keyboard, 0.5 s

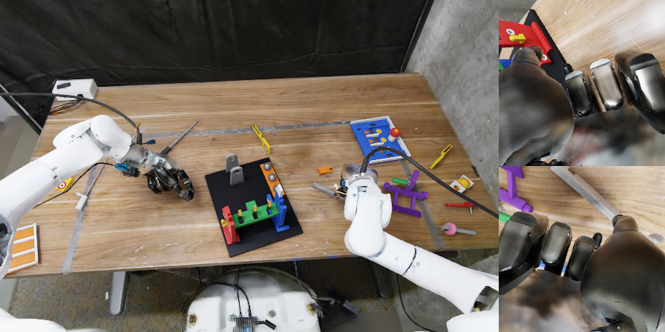R 269 821 464, -5 100 6, -52 2 -85, 27, tips -18 -147 239, -17 -182 239, 3 -143 142, 23 -147 143, 40 -148 124. L -170 780 414, 51 48 -71, -1 83 55, 35, tips -45 144 233, -44 188 232, -19 151 138, 1 153 133, 18 163 120. Camera 875, 0 83 55, 100 0 0

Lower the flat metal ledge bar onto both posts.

R> f20 s2 i2 e3 l1 z2 L> z2
